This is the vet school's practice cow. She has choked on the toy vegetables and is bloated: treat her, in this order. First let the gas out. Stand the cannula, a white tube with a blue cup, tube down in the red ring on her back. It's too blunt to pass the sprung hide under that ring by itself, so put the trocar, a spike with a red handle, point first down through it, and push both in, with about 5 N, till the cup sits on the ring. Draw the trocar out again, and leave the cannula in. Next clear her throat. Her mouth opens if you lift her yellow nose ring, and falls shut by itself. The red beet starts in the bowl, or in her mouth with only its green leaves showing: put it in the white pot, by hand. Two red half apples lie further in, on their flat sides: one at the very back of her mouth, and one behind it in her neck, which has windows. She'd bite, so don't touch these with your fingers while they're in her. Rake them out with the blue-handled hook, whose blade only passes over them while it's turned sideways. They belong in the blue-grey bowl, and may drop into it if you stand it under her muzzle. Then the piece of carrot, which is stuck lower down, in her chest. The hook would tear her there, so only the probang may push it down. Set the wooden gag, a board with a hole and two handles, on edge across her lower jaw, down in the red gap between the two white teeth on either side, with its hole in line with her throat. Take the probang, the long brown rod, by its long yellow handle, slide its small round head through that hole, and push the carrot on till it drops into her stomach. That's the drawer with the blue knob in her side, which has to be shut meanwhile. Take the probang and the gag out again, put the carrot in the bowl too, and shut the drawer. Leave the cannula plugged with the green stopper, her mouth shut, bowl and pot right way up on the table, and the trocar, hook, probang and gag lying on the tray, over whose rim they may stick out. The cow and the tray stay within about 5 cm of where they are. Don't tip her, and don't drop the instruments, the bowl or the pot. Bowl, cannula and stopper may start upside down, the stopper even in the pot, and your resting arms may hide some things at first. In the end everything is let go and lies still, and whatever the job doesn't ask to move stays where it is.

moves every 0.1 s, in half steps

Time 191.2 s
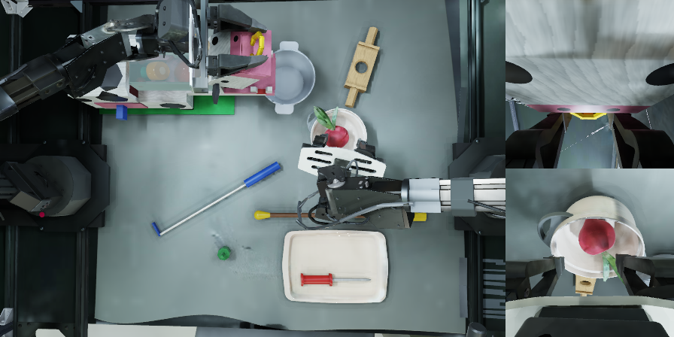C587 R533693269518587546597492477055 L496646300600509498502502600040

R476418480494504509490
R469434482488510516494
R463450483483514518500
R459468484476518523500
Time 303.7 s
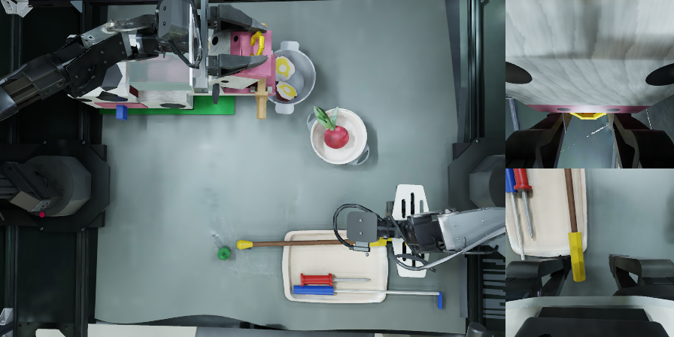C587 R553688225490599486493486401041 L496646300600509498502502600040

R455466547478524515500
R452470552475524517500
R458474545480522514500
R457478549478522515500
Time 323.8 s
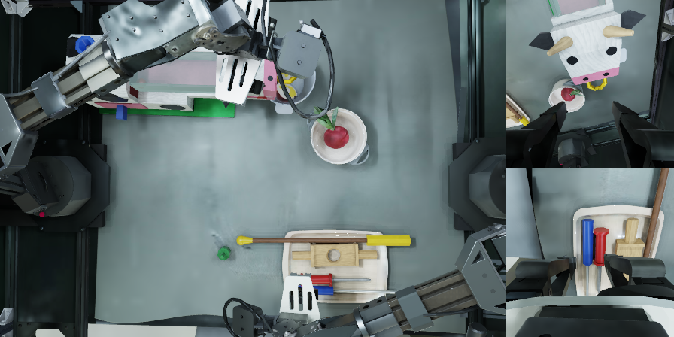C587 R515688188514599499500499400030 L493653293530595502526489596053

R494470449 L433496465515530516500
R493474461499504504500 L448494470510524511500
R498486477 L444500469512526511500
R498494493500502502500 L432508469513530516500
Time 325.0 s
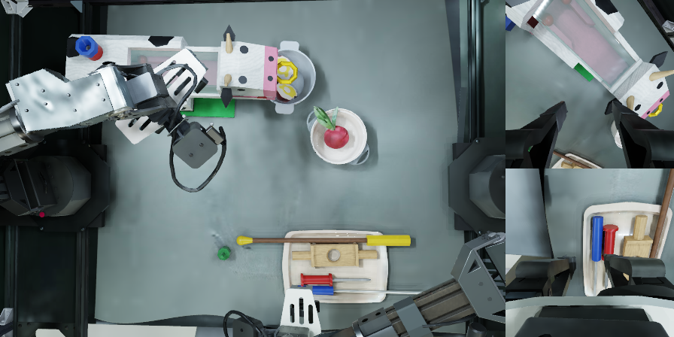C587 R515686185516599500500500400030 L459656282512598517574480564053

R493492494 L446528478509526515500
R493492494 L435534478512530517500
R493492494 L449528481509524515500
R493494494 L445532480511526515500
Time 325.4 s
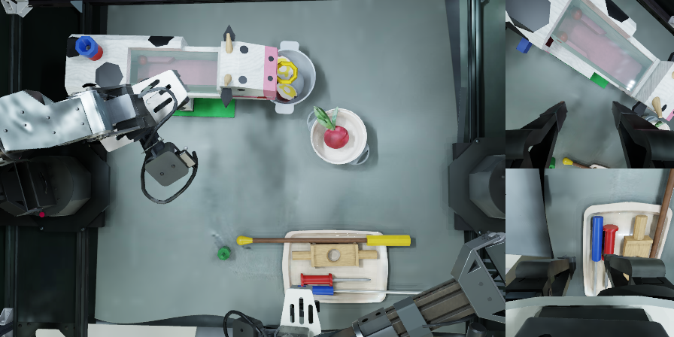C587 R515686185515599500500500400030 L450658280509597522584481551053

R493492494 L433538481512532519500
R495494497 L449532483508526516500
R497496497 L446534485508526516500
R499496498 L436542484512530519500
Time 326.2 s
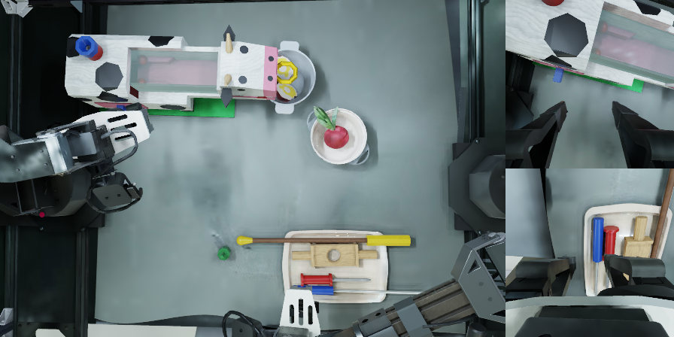C587 R515686184515599500499500400030 L432666277504595532597489520053

L448546493508526518500
L439556495509528521500
L448552495508524518500
L455556499506520516500
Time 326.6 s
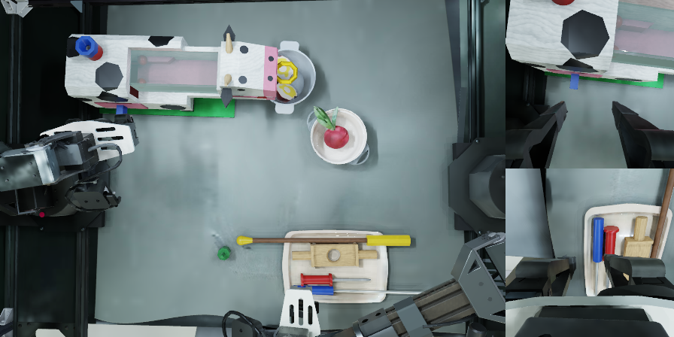C587 R515686184515599500499500400030 L424672276503593537600494506053

L460560504506518516500
L461560507506516516500
L468550506505512514500
L476546506501508511500
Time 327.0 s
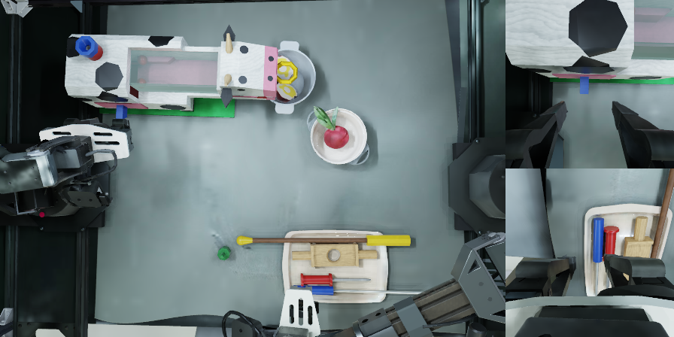C587 R515686184514599499499500400030 L420679277503592540600497497053

L482544508500504510500
L485540509500502510500
L486536507500502510500
L486536507499502512500
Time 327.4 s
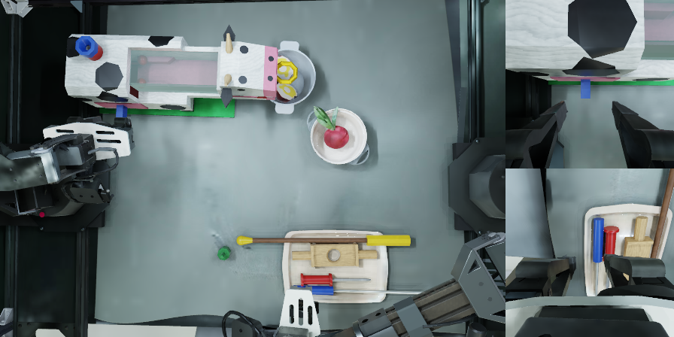C587 R515686184514599499499500400030 L419683279504592540600497497053

L486532505499502512500
L489522503500502508500
L492512500500502506500
L492512500
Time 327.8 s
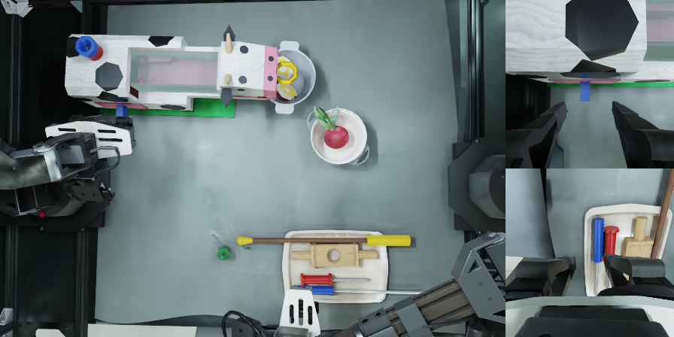C587 R515686184514599499499500400030 L419683280504591540600497496053

L490514500499500506500
L490514500498500508500
L490516498498502508500
L490516498500502508500
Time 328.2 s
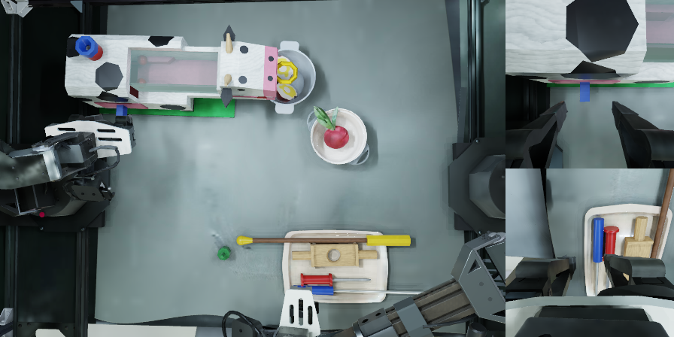C587 R515686184514599499499500400030 L419683280505591540600496496053

L488516499500500508500
L488516497498502508500
L488516497498502510500
L488518497498500510500
L488518497500500510500
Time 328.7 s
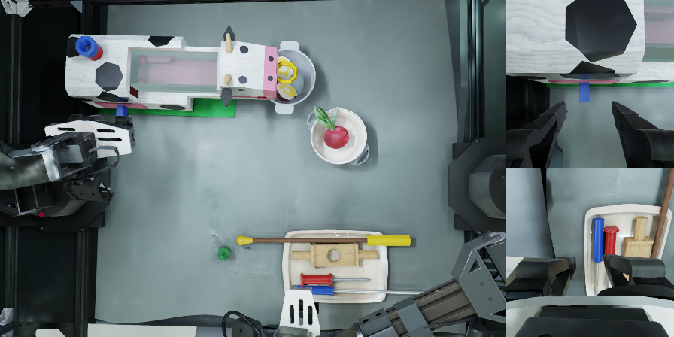C587 R515686184514599499499500400030 L420683280505591541600496496053

L488516499500500508500
L488516497498500510500
L488518497498500510500
L488516497498500510500
L490514498500502508500
L490516498500502508500
L490516498500502510500
L488518497498502510500
L488516497498500508500
L488518497498502510500
L488518497498500510500
L490516498500500508500
L490516498500500508500
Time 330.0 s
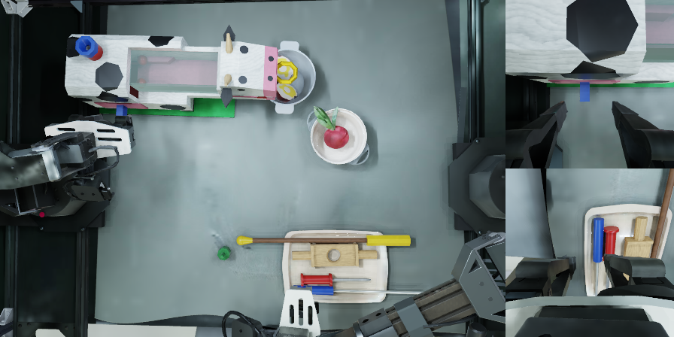C587 R515686184514599499499500400030 L419683280505591541600496497053

L488516497500502508500
L488518497498502510500
L490516498498502510500
L483536502497502514500
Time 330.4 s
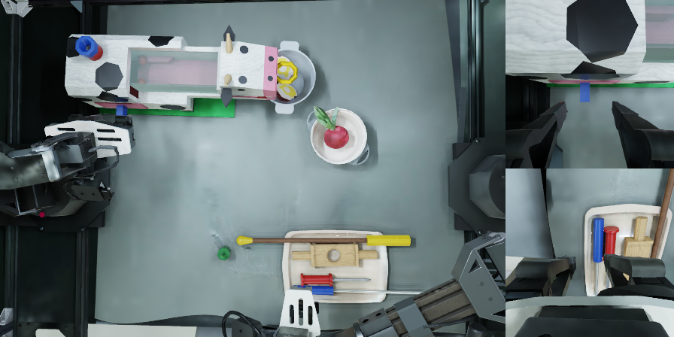C587 R515686184514599499499500400030 L419683280505591541600496496053

L476554506498502518500
L475568510498500518500
L478570513497500514500
L482560514498500510500
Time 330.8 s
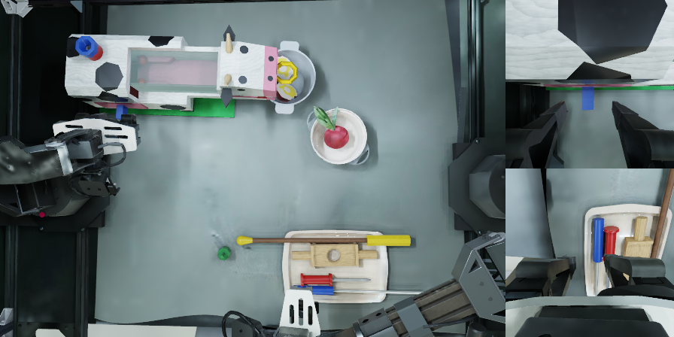C587 R515686184514599499499500400030 L418691282502592540600499496053

L483552512498500510500
L484538504498502510494
L482528500498502510494
L483522496498500510489
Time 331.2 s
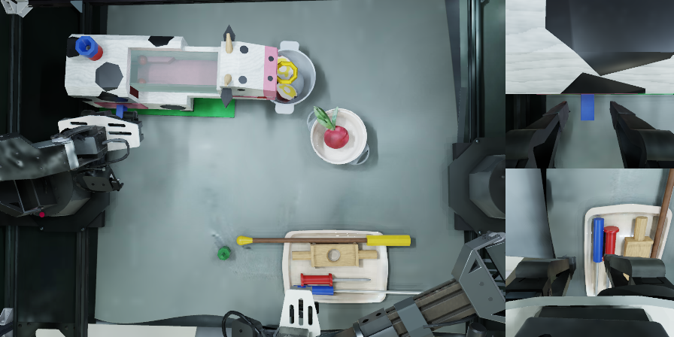C587 R515686184514599499499500400030 L419694284502592540600499496046

L481520495498500510489
L483518496498500510489
L483518496498500510489
L483518496498500510489
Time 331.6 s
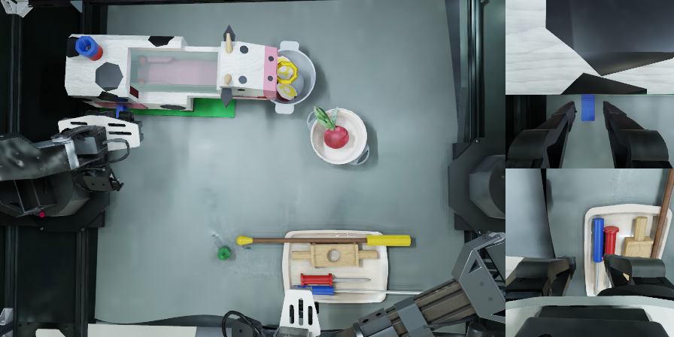C587 R515686184514599499499500400030 L418694284502592540600499496029

L483518496498500510489
L483518496498500510489
L483518494498500510489
L483518496498500510490
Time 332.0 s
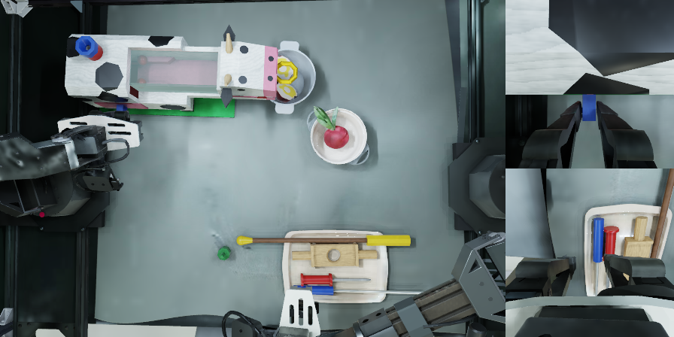C587 R515686184514599499499500400030 L418694284502592540600500496015

L484518496498500510492
L487518495498502508493
L487518495498502508495
L487518495498502508495
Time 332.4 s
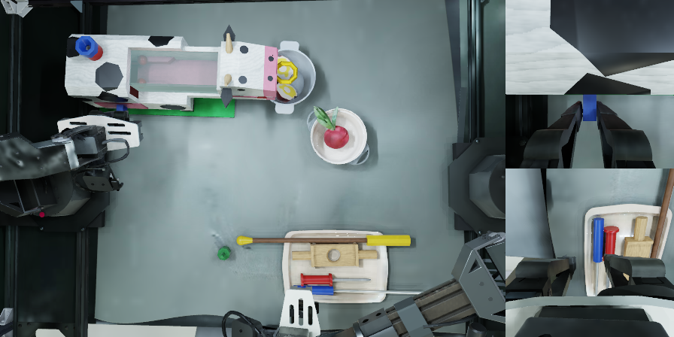C587 R515686184514599499499500400030 L418694284501592540600500496014

L487518478498502508504
L487516460498504508500
L484516438498502508500
L483516428498502508500
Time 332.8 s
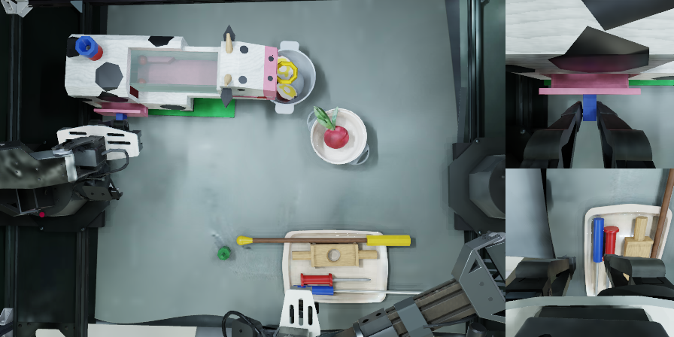C587 R515686184514599499499500400030 L418694278501591540600500496014

L482516425500502510500
L481514429500502510500
L483514451500502508500
L483514459500502508500
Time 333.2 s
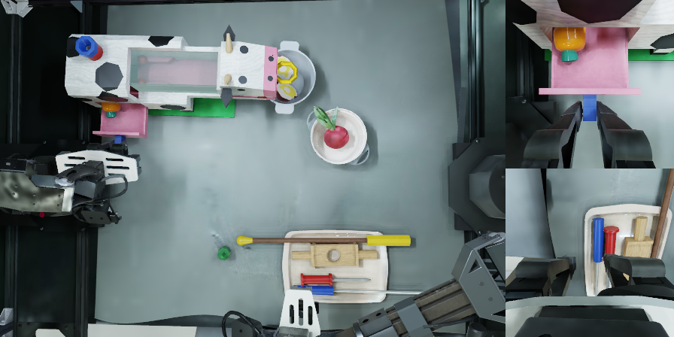C587 R515686184514599499499500400030 L417694268501591540600500496014

L486512464502502509500
L486512464502502509500
L489510468502502509500
L488510481502502509500
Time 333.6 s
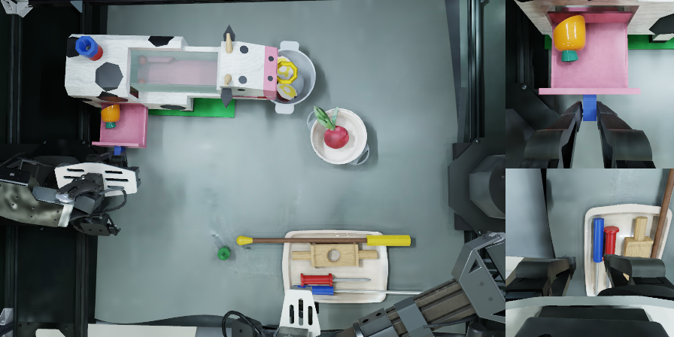C587 R515685184514599499499500400030 L417694262502591541600500496014

L490510483500502508500
L489508485500502506500
L490508481500500506500
L488508481502500507500
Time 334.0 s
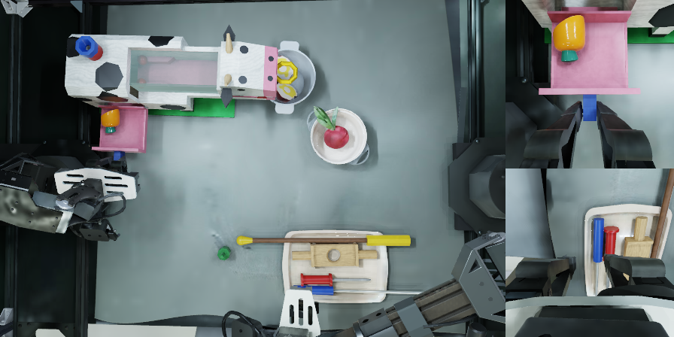C587 R514685184514599499499500400030 L417694260502591540600500496014

L490508481502500507500
L491508485502500507500
L492508492502500507500
L490508498502500507500
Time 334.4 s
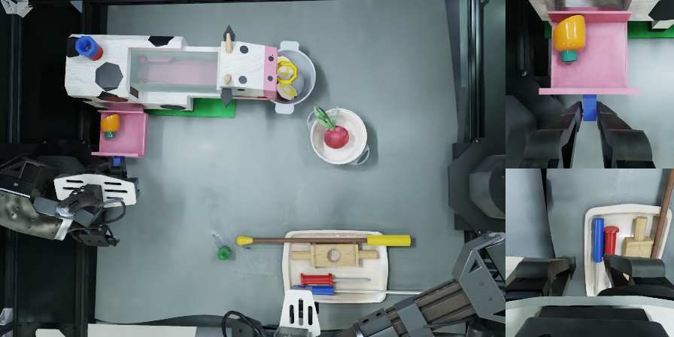C587 R514685184514599499499500400030 L417694257502591541600499496014

L492506500502500507500
L492506500502500507500
L492508500502500507500
L492508500502500507500
L492506500500500506500
L490508500502500507500
L490508500502500507500
L492508500502500507500
L492508500502500507500
L492508500502500507500
L491508502502500507500
L492508500502500507500
L491508502502500507500
L491506502502500507500
L490508500502500507500
L492508500502500507500
L491508502502500507500
L492508500502500507500
L492506500502500507500
L491506502502500507500
L492508500502500507500
L492508500502500507500
L492508500502500507500
R500492518498508500500 L492506500502500507524
R499484539494516499500 L492508500502500507524
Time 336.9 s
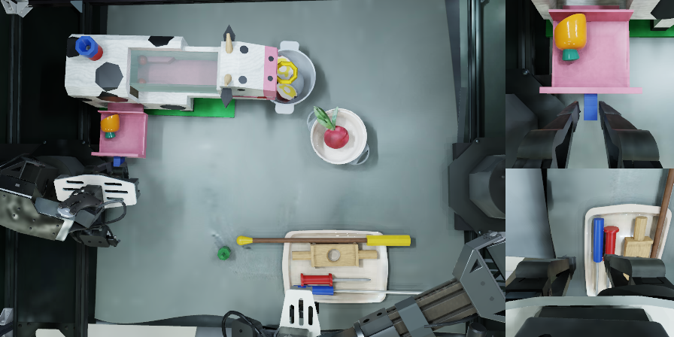C587 R514684185514599498497499400030 L416695257501591540600501496028

R500484566493524494500 L493506502503502505516
R502490583494530492500 L496504501
R505496571494526490500 L495504503
R507496570494526490500 L498484501
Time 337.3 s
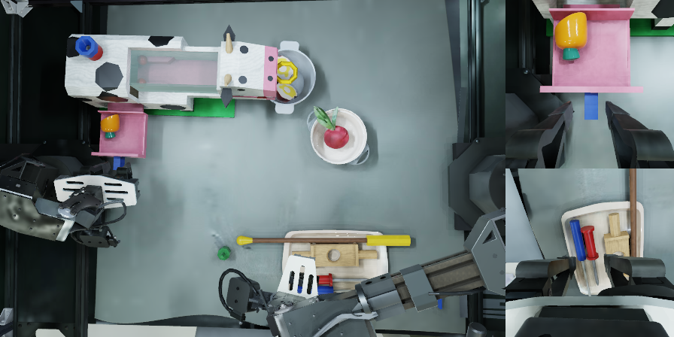C587 R513681197516598492482495402030 L416694257501591540600501497037

R511498571494528490500 L500466502501502502500
R511498571494526490500 L502460499
R510498577494530490500 L502452499
R511498579492530490500 L500446498
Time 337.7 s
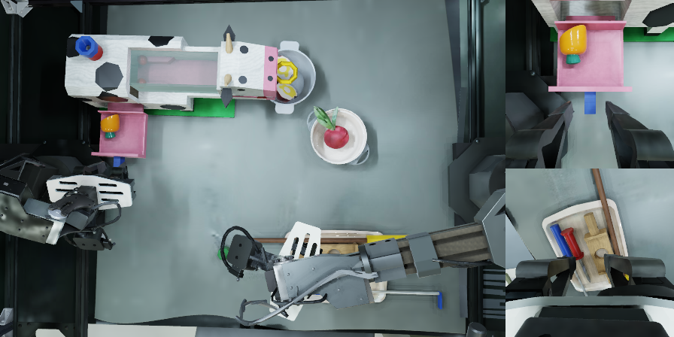C587 R514679209517597486467492406030 L417687257501592540600501496037

R513496573494528492500 L500448498
R512496575494528492500 L500442498
R516498578492530490500 L502436499
R515500572492528490500 L500440500
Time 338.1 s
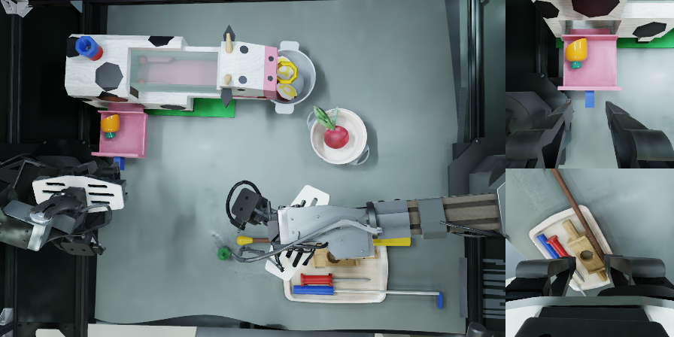C587 R514677222517596479451489413030 L417677256501592540600501496037

R516500576492530492500 L500448502
R516500576492530492500 L499454504
R516500568492528492500 L500460506
R517502572492530492500 L499478506
